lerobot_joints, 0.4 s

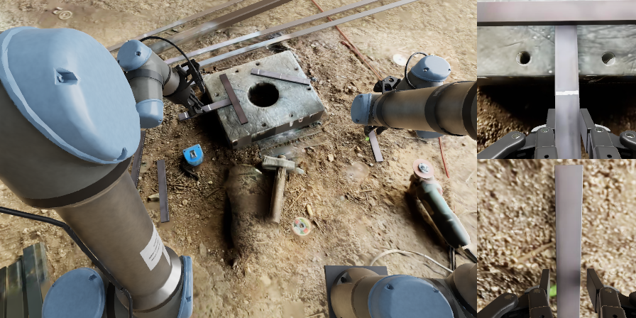R joints -92 -120 -117 -33 90 -9, 519 -452 23, 0 0 -100, 10 -99 0, 38. L joints -81 -113 -120 -30 66 74, 556 143 89, 16 -39 -91, -92 -38 0, 25. Camera 56 11 831, 40 0 -92, 2 -100 1
{"right_j1.pos": -92.4, "right_j2.pos": -119.7, "right_j3.pos": -116.8, "right_j4.pos": -33.4, "right_j5.pos": 90.4, "right_j6.pos": -8.7, "right_grip.pos": 43, "left_j1.pos": -81.3, "left_j2.pos": -113.5, "left_j3.pos": -120.4, "left_j4.pos": -29.7, "left_j5.pos": 65.8, "left_j6.pos": 73.9, "left_grip.pos": 28}

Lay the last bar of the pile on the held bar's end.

{"right_j1.pos": -92.5, "right_j2.pos": -120.4, "right_j3.pos": -117.1, "right_j4.pos": -32.4, "right_j5.pos": 90.4, "right_j6.pos": -8.8, "right_grip.pos": 0, "left_j1.pos": -81.3, "left_j2.pos": -113.5, "left_j3.pos": -120.4, "left_j4.pos": -29.7, "left_j5.pos": 65.8, "left_j6.pos": 73.9, "left_grip.pos": 0}
